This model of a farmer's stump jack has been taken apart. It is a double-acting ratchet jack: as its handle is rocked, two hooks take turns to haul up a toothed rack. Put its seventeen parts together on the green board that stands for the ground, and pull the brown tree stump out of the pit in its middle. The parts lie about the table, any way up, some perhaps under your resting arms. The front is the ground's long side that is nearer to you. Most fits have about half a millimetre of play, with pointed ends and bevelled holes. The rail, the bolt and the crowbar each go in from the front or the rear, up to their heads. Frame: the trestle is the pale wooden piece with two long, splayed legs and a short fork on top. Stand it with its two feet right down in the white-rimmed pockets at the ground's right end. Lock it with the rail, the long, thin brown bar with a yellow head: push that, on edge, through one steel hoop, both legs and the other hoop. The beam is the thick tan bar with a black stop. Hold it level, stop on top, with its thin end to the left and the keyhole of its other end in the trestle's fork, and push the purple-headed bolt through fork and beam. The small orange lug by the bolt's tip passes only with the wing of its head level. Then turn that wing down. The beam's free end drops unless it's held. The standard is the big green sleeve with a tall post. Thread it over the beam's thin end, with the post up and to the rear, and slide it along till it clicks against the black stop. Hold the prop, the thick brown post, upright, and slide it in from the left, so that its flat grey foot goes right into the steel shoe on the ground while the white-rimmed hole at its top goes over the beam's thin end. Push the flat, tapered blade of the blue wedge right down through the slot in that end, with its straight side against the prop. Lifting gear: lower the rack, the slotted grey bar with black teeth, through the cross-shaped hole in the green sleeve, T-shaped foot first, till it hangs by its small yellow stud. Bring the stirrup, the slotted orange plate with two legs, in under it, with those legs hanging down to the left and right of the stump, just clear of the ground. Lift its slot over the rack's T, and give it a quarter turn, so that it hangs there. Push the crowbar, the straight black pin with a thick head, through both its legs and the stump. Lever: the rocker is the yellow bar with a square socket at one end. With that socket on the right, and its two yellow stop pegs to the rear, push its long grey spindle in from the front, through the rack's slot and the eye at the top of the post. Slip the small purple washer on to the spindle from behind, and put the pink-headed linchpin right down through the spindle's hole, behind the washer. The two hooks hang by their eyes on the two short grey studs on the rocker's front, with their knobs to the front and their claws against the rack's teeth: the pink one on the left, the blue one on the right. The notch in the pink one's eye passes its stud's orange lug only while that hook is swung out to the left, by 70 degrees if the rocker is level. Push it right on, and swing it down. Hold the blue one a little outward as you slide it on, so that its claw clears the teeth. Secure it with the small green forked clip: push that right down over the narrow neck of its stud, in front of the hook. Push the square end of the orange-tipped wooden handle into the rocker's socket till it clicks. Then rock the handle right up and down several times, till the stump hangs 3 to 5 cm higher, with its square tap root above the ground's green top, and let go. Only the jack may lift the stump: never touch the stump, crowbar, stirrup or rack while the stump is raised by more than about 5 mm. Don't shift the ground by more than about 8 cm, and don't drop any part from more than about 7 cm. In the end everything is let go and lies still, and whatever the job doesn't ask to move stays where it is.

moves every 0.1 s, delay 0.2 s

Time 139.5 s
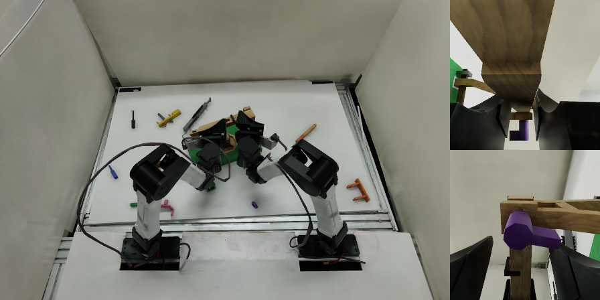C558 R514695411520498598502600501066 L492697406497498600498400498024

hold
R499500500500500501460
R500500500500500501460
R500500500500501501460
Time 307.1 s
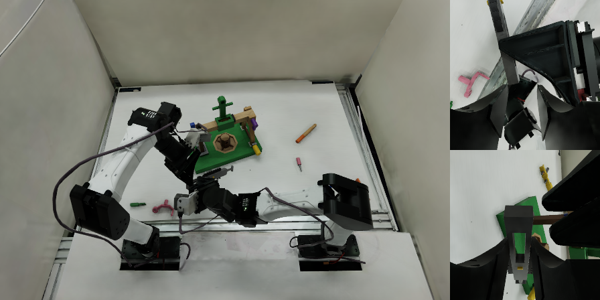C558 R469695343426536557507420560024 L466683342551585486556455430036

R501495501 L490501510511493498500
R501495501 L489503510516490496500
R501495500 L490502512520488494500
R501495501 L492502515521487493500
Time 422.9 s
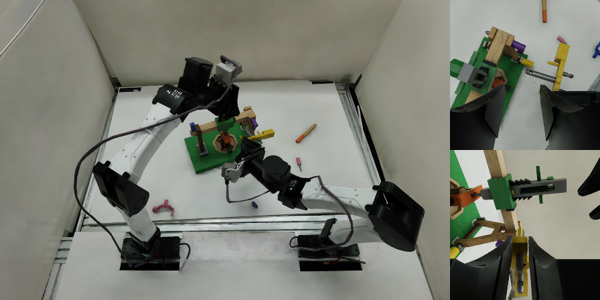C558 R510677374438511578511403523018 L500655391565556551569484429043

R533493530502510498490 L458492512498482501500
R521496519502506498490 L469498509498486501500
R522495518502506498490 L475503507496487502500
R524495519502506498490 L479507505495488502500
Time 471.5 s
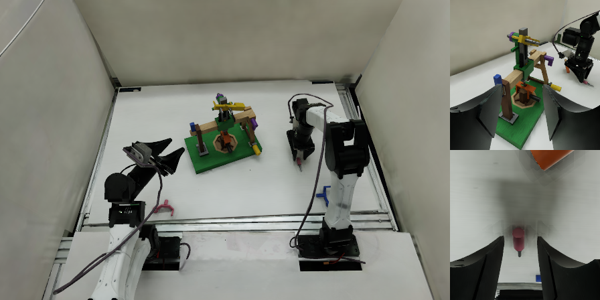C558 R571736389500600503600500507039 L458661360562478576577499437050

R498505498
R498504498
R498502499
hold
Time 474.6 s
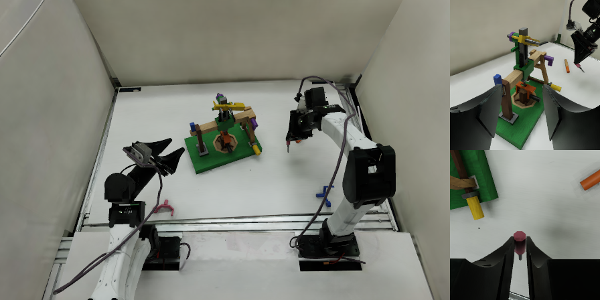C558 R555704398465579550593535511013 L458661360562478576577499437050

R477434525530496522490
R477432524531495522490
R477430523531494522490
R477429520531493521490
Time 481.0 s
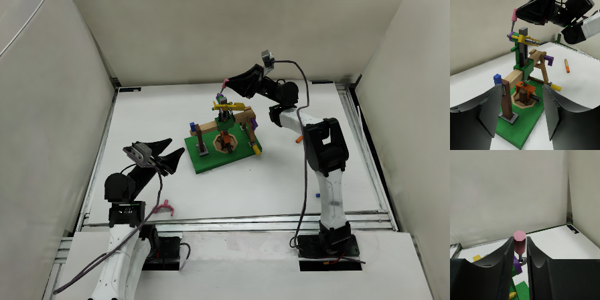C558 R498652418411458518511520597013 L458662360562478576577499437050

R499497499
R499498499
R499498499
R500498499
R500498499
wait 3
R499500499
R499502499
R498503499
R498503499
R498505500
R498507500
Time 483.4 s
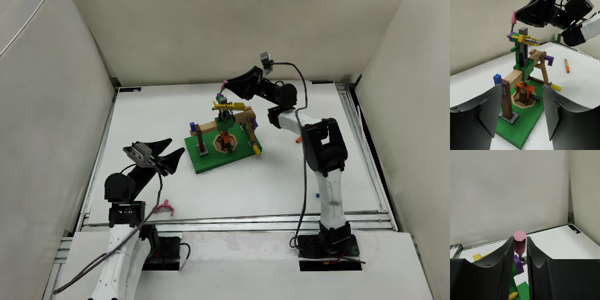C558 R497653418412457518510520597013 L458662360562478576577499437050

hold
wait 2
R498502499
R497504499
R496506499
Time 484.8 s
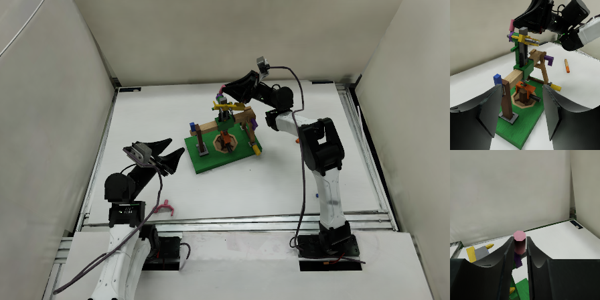C558 R495657418411458518510521597013 L458662360562478576577499437050

hold
hold
R500499500500500500524 L499508500496499502481
R500499501500500500524 L498517499491499504481
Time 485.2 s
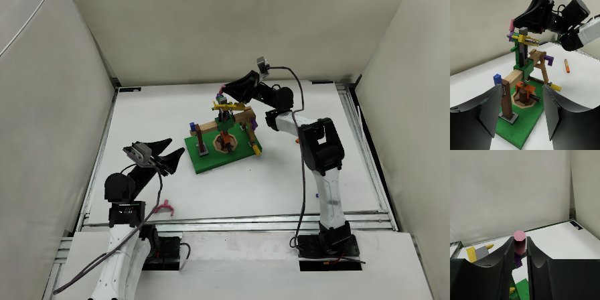C558 R495657418411458518510521597013 L458662360562478576577499437050

R500499499499499500522 L498525498486498506485
R500499498 L497529498483498508500
R509496498500499499500 L495526495482498511500
R519493498501499499500 L494523491481498514500
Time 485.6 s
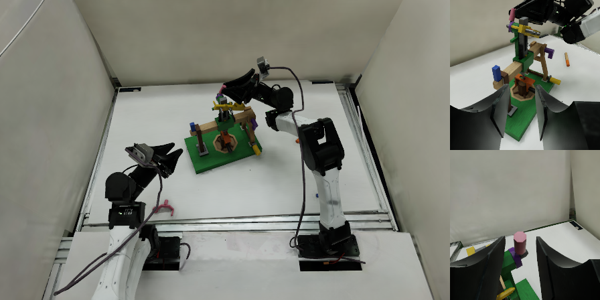C558 R495657418411458518510521597036 L457667360562487578578496438031

R533491498502503499500 L494521488481499516500
R544487497504506498500 L493522487481499516500
R547482498505507498500 L494523489483499514500
R548473488509509498500 L494525490483500514500
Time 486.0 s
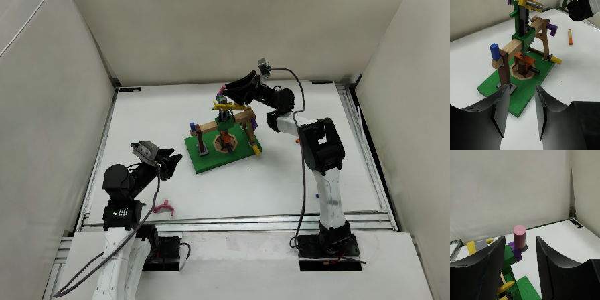C558 R499662418411460521512524596036 L456671357561506579579497439031

R546470478511511496500 L493524491483500514500
R544476472511512495500 L494520491484501514500
R545478472511513494500 L494517491485502514500
R546482475510514494500 L494517490486502515500
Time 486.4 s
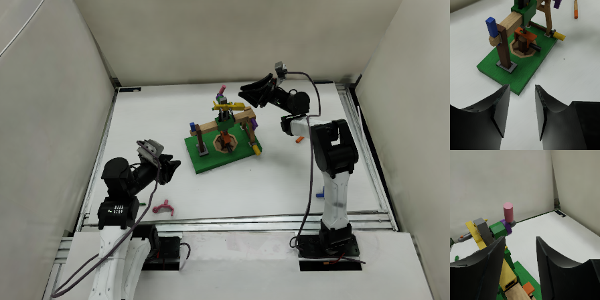C558 R513661415412463530523522595036 L455676355559525577579497439031

R547489479508515493500 L494517490486502515500
R548492481506516493500 L494516490487503515500
R547493481506516492500 L493515490487504515500
R546494480505516493500 L493515491487504515500
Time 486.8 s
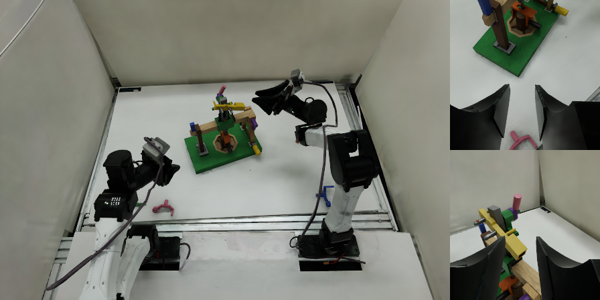C558 R525660408414466539537514592036 L454681353558541570578498437031

R547494480505516493500 L493513490487505515500
R547494480504515493500 L494512489488506515500
R545495481503515493500 L493511489489506514500
R543494481503514494500 L493513489487508515500
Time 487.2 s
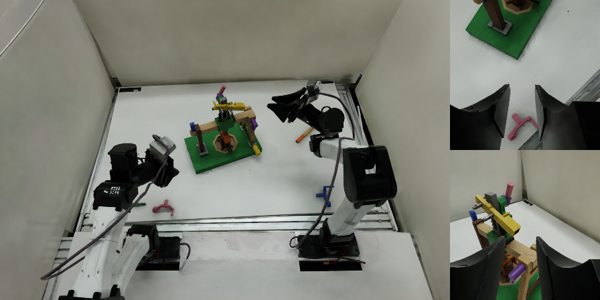C558 R538660401419470550550508586036 L453685351555557562575500434031

R539495481503513495500 L493515488485510517500
R527496487502509496500 L493516488483512518500
R516497492501505497500 L492518487483513519500
R507498497 L491518486483513519500
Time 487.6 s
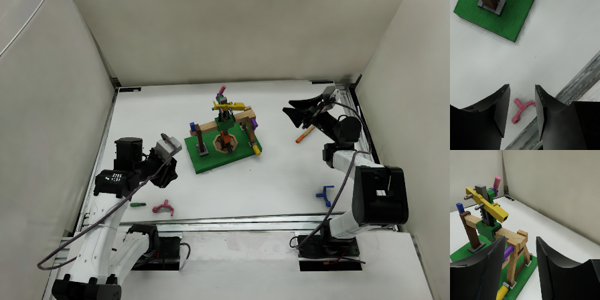C558 R550659396425472560562502578036 L452689349551571549569500428031

R505500497 L491517485483514518500
R504498497 L492515485483515518500
R504498497 L491515486483516517500
R502498496 L491515486483517517500
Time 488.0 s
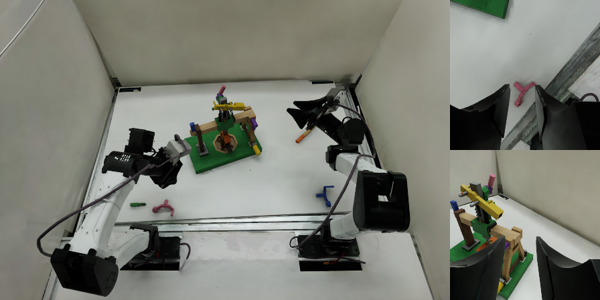C558 R551659396426473561563501578036 L451695347543586529559497420031

R502497496 L491515486483517516500
R501498497 L491513486483518515500
L491513486483518515500
L491513486482519514500
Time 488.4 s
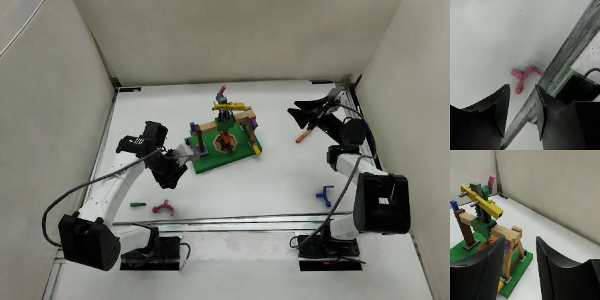C558 R552658395426473561564500577036 L450702346533594507547490412031

L491513486481519514500
L492513487481520513500
L492513488481520512500
L491513488480520512500
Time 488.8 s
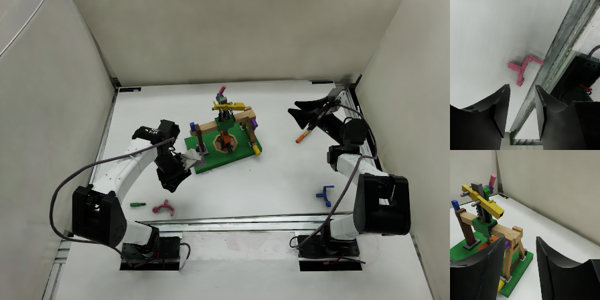C558 R552658395425473561563500578036 L449708345521597487533481408031

L491512488480520511500
L492512490479520511500
L492512490479520510500
L494514494481518509500
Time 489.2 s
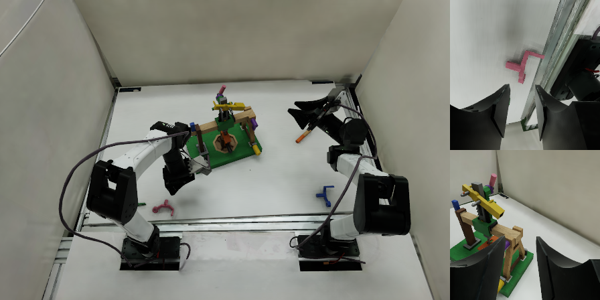C558 R552658395425473561563500578036 L449715344507595468519467407031

L495513496483516507500
L497511497486513506500
L497504497489510505500
L495501492491507504500
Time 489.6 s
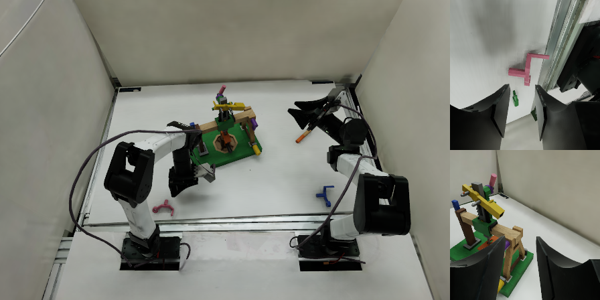C558 R552658395425473561563500578036 L449723345496589455508455411031

L493499489492505504500
L492499487492503503500
L491501485492503504500
L490502482491503504500
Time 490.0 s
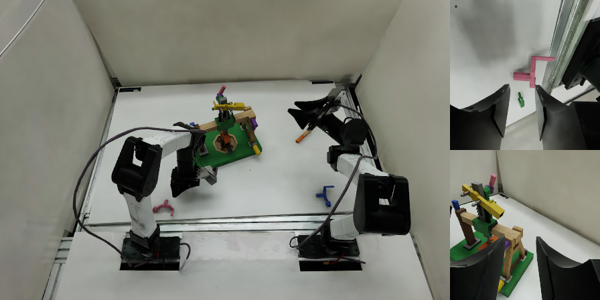C558 R552658395425473561563500578036 L449725346493588453505453412031

L490502481490503505500
L490502482490503504500
L491500484491503504500
L492498485492503504500
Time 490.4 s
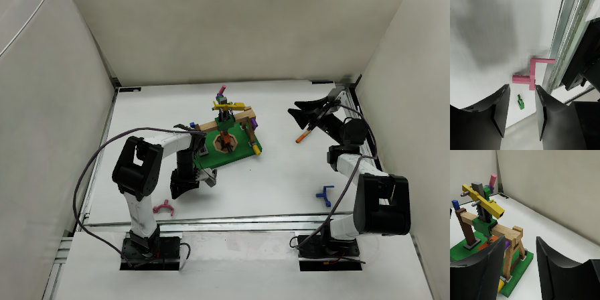C558 R552658395425473561563500578036 L448727344492587451505452413031

L493495487493502504500
L493495487493502504500
L493494487492502504500
L493494486492502504500
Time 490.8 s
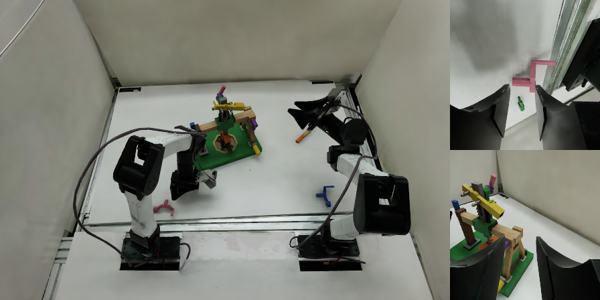C558 R552658395425473561563500578036 L448728344492587451505451413031

L493494486492502503500
L494493488493501503500
L495494491495501502500
L497496494497500501500
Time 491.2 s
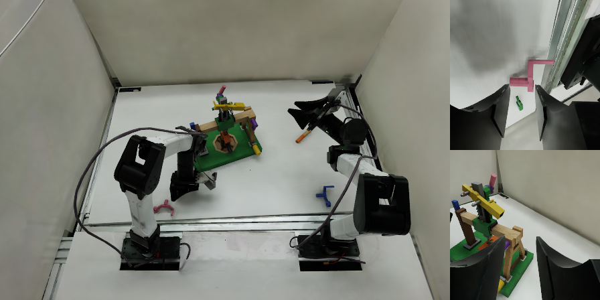C558 R552658395425473561563500578036 L447727342489585448505448415031

L498498497
hold
hold
hold
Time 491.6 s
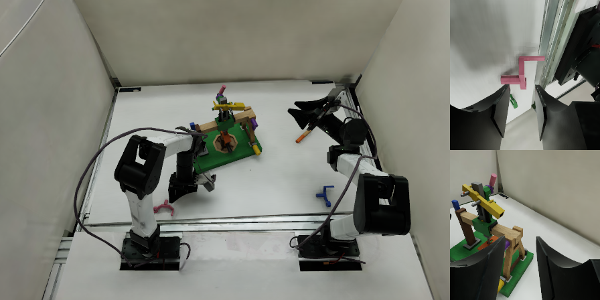C558 R552658395425473561563500578036 L446726340488583445505445417031

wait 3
L501500502
L501500502
L501500502
L502500502
L499508500
L497515498502499499500
L496519497503499499500
L496520498504499499500
L498515503505499498500
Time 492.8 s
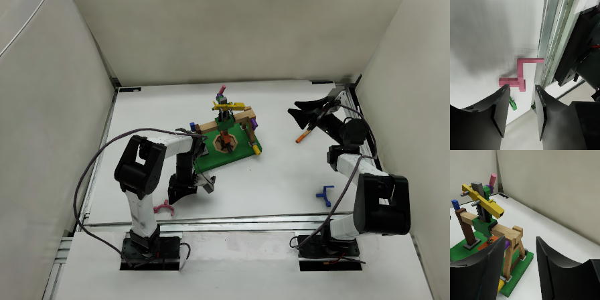C558 R552658395425473561563500578036 L445729338488582444505444417031

L498512503504499498500
L498509502503499499500
L497507500
L496507498
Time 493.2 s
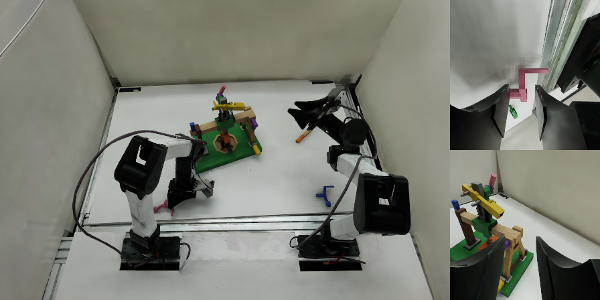C558 R552658395425473561563500578036 L445733337488583445505445416031

L496506497501499500500
L497505499
L498503502
L499502503
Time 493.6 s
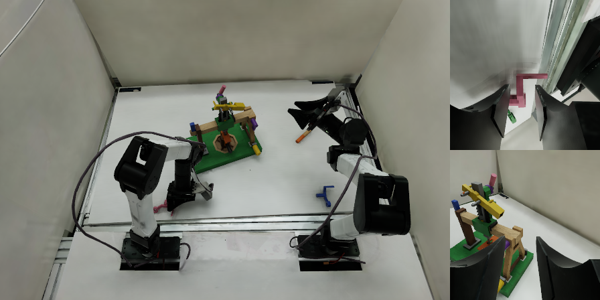C558 R552658395425473561563500578036 L444734334488582444505444417031

L499502503
L499501503
L499501503
L499501503
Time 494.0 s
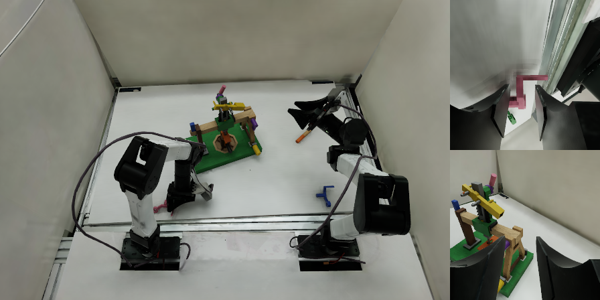C558 R552658395425473561563500578036 L444735335488582444505445417031

L499500502
hold
hold
hold
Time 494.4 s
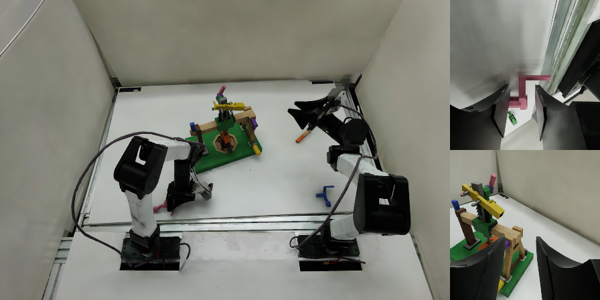C558 R552658395425473561563500578036 L443735335489583445506446416031

hold
hold
hold
R493504495495496503500 L500500500499500500470
R485507490490491506500 L500501500499500500470
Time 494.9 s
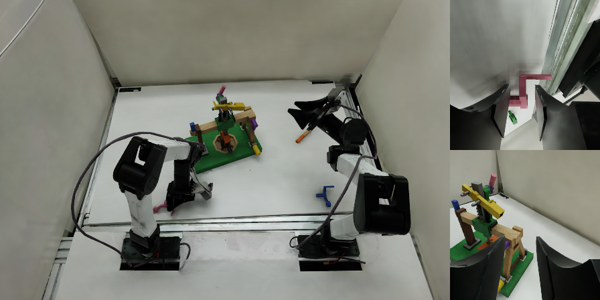C558 R552658395425473561563500578036 L443735335489583446505446416031

R478512484484487508500 L500501500499500500481
R473517480481484509500 L501502501500500500494
R468521477479482509500 L500500498499500500494
R466522476478481509500 L499498496498500501494
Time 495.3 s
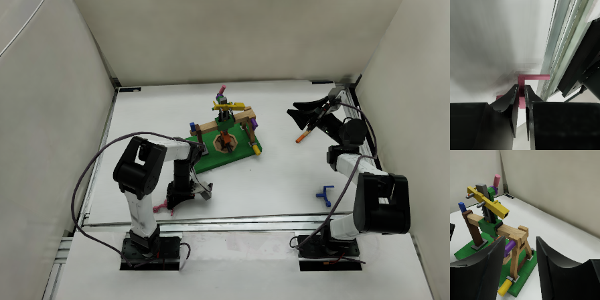C558 R549659393424474559558511580036 L443735335489583445506446416007

R467522476477481508500 L498491496
R467521475477481508500 L498483495497500501494
R468520474477482507500 L499476498499502500494
R468520474477482507500 L501470502501504499494
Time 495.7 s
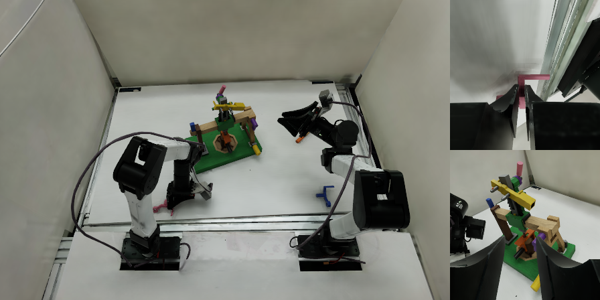C558 R541665389417478551544532584036 L443734335489583445506445416007

R469520474477482506500 L504471507504510498494
R469520474476482506500 L505475508506514497494
R470520474476482506500 L507480506506519497494
R470519473476483505500 L509482505507522496494
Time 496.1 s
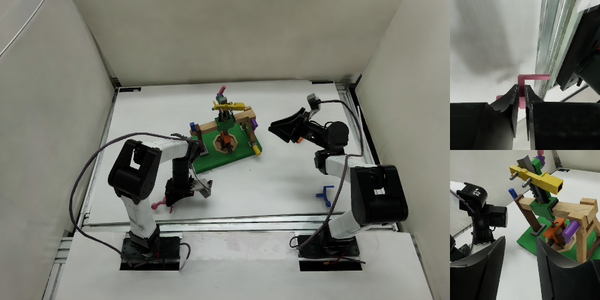C558 R532671384411483543529553580036 L444728337488586450500449414007

R470518472477483505500 L511483506508524496494
R471517472477483504500 L512483507509525496494
R471517472477483503500 L514484506509525496494
R472518473476483503500 L515484506509525496494
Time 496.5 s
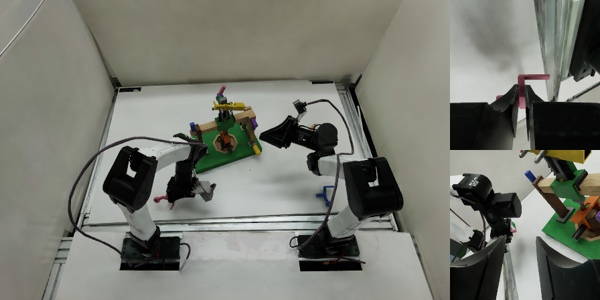C558 R524677379407487533515571569036 L447724339483590461479458412007

R472517473476483502500 L516484505509525496494
R472517473476483502500 L517484505510525496494
R471515473477484501500 L519483505510525496494
R471513473478484501500 L521483506510525496494
